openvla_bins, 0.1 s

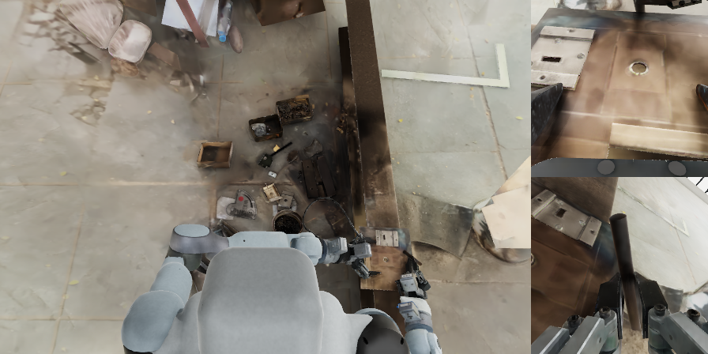R 479 271 1290, 18 -67 72, 81 -31 -49, 12. L 381 270 1320, 88 17 45, 5 90 -43, 101. Camera 1315, -1 -43 -90

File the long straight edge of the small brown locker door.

128 136 125 128 128 128 0 128 128 128 128 128 128 255
